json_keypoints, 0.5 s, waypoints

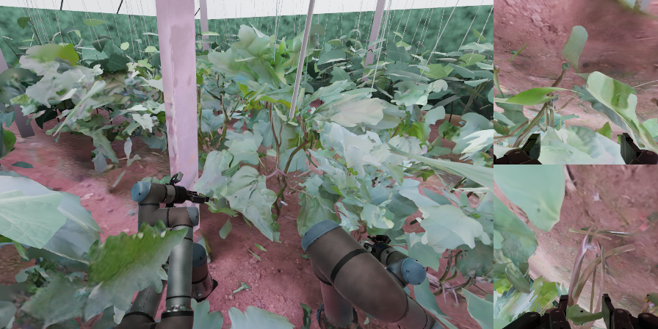R 468 -249 256, 73 54 -42, -68 46 -57, 40. L 149 435 420, 86 -17 -48, 13 98 -11, 88. Camera -542 -281 1079, 74 50 -45, 56 -83 0
{"right": {"points": [380.4, -313.4, 306.4, 487.9, -262.4, 272.6, 447.5, -234.8, 238.4]}, "left": {"points": [46.2, 455.4, 477.8, 156.3, 487.7, 413.7, 141.9, 381.8, 425.8]}}

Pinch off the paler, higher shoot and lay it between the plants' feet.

{"right": {"points": [374.9, -317.3, 309.4, 482.3, -266.4, 275.5, 442.3, -239.0, 241.5]}}
